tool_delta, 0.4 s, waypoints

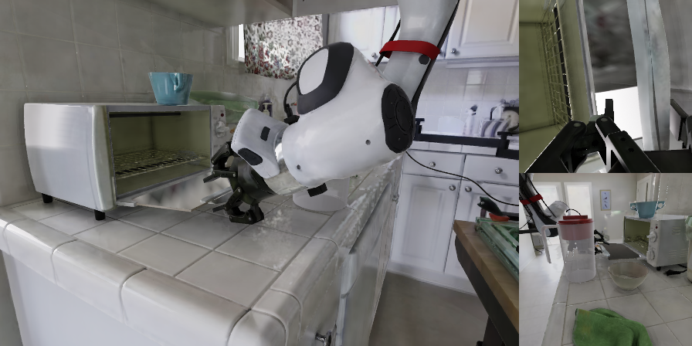R -79 167 514, -65 45 62, 33 90 -30, 52. Camera 215, 0 24 97, 100 -1 0

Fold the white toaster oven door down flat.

R504487437489501502499
